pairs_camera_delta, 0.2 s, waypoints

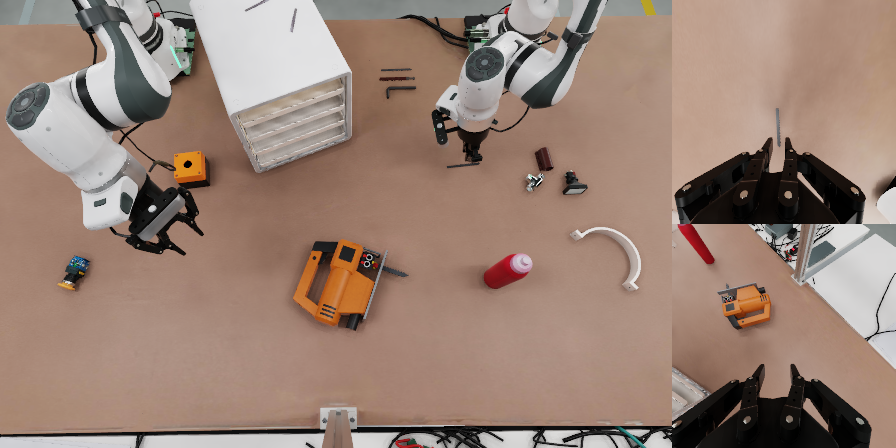R -292 32 791, 31 53 79, -60 75 -27, 45. L 355 -190 1074, 21 31 93, -10 -94 34, 23. Camera 1010, -1 -34 -94

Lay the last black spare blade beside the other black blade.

R: position x=+1 y=+0 z=+0 rotation rx=+0.7 ry=+0.5 rz=+0.4 grip=-1 | L: position x=+2 y=+13 z=+25 rotation rx=+0.1 ry=-0.4 rz=-0.4 grip=+1
